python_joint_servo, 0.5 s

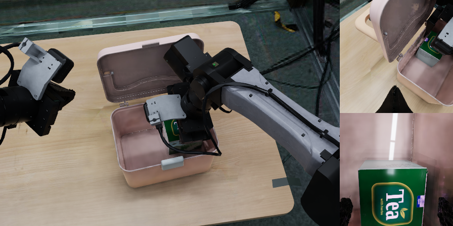R joints 31 131 123 -66 -8 -65, 421 -26 103, 15 25 -96, 98 10 18, 87. L joints -5 94 95 -51 33 32, 413 183 272, 48 -58 -65, -76 -65 1, 0. Camera 56 51 802, 49 -7 -87, -14 -99 0
right.servo_j([0.544, 2.289, 2.139, -1.158, -0.133, -1.142])
right.gripper.move(0.087)
left.servo_j([-0.085, 1.645, 1.654, -0.885, 0.569, 0.557])
left.gripper.move(0.000)

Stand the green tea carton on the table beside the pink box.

right.servo_j([0.554, 2.328, 2.130, -1.136, -0.098, -1.131])
right.gripper.move(0.086)
